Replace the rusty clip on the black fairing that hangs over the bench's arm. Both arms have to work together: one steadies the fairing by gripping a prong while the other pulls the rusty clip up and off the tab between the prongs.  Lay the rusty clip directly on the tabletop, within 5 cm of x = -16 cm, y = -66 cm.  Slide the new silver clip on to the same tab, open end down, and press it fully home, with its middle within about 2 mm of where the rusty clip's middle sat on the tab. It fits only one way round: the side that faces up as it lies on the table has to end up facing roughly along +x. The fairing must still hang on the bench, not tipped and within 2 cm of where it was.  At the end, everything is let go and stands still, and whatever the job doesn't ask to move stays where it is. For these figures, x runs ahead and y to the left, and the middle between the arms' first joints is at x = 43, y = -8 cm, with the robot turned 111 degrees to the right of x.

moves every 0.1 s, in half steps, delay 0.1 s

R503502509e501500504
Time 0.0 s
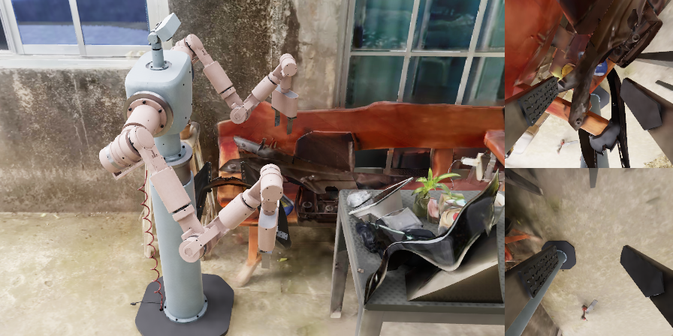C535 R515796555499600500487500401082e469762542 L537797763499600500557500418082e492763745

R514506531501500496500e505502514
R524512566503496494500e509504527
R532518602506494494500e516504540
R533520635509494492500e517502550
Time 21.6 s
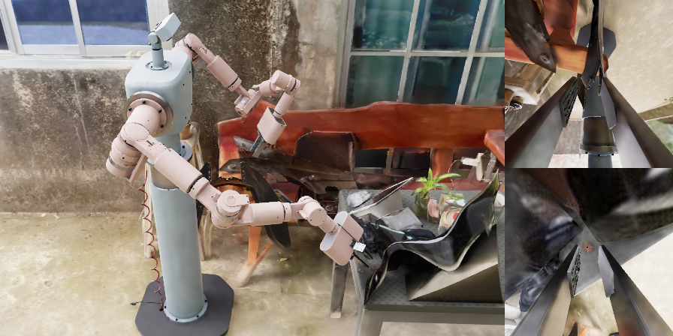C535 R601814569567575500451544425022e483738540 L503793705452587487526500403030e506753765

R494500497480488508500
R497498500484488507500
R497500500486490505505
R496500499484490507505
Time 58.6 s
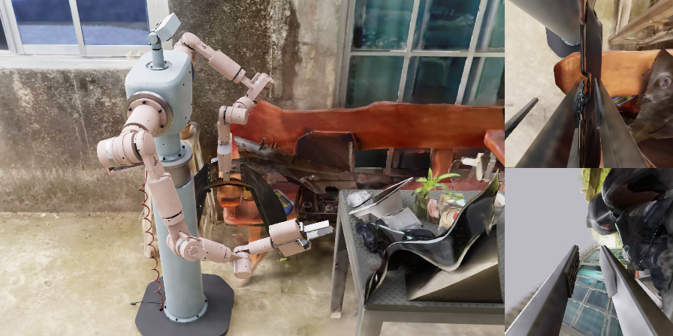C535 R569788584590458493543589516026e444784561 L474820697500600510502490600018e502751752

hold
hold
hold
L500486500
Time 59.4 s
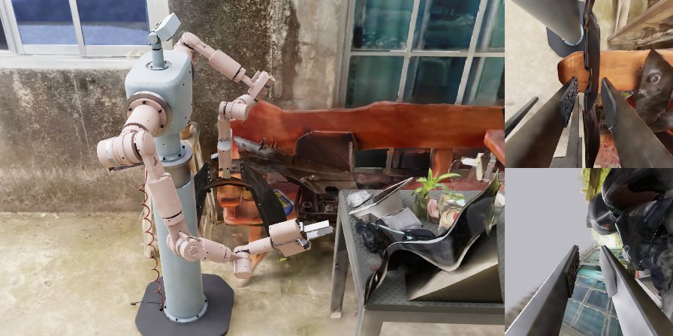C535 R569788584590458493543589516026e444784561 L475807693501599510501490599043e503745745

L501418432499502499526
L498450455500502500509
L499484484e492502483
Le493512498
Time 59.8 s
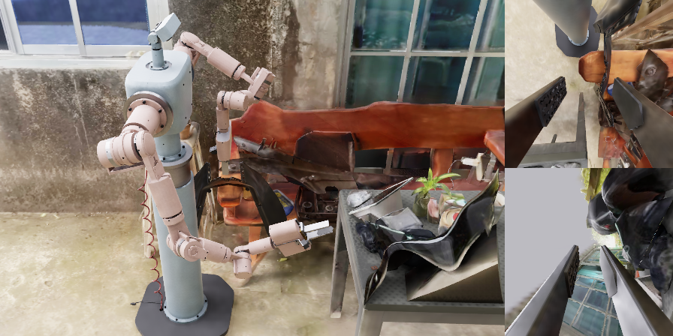C535 R569788584590458493543589516026e444784561 L475799686501599510502490599060e504740737

hold
hold
hold
hold
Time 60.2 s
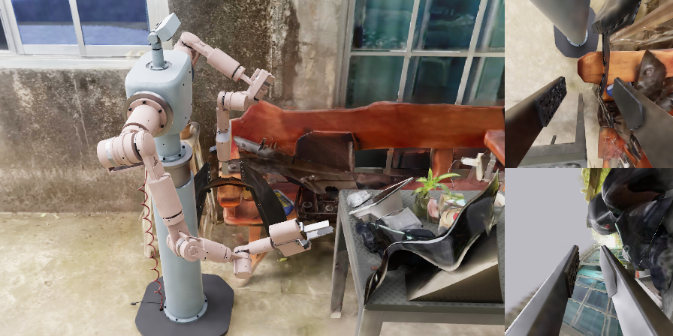C535 R569788584590458493543589516026e444784561 L475799686501599510502490599060e503741736

hold
hold
hold
hold
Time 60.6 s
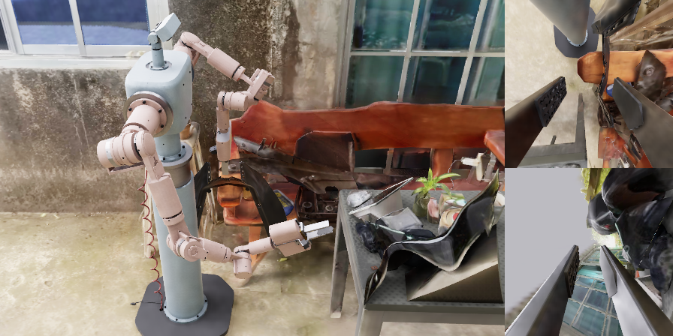C535 R569788584590458493543589516026e444784561 L475799686501599510502490599060e503741736

hold
hold
hold
hold
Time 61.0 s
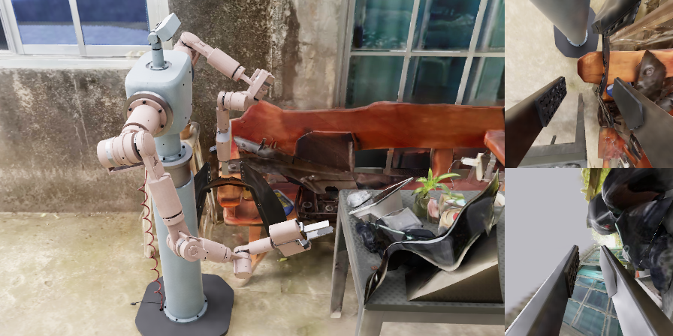C535 R569788584590458493543589516026e444784561 L475799686501599510502490599060e503741736

hold
hold
hold
hold
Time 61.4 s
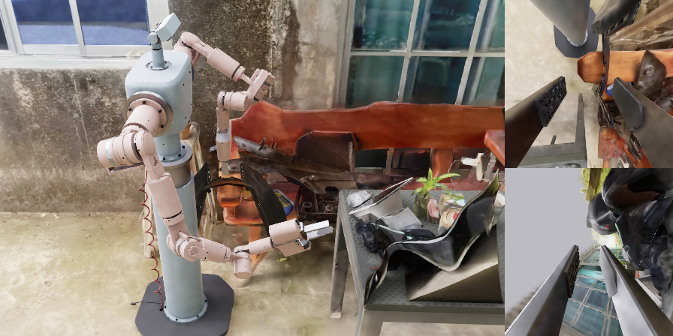C535 R569788584590458493543589516026e444784561 L475799686501599510502490599060e503741736

done
